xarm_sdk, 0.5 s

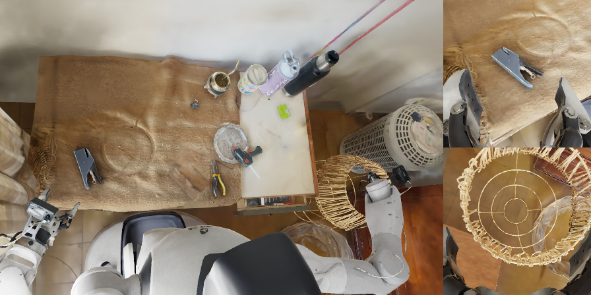R 239 -848 90, 20 -63 -75, -92 -38 7, 126. L 247 345 170, 82 -47 -33, -49 -87 0, 84. Camera 174 215 1265, 18 -31 -93, -7 -95 30
right.set_servo_cartesian([238.8, -847.5, 90.0, 174.8, -40.8, -64.4])
right.set_gripper_position(850)
left.set_servo_cartesian([246.7, 345.5, 170.1, 179.9, -70.5, -29.5])
left.set_gripper_position(567)

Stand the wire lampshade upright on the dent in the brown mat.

right.set_servo_cartesian([133.2, -915.5, 78.1, 170.5, -47.5, -72.5])
left.set_servo_cartesian([246.6, 345.6, 170.1, 179.7, -70.5, -29.3])
left.set_gripper_position(573)
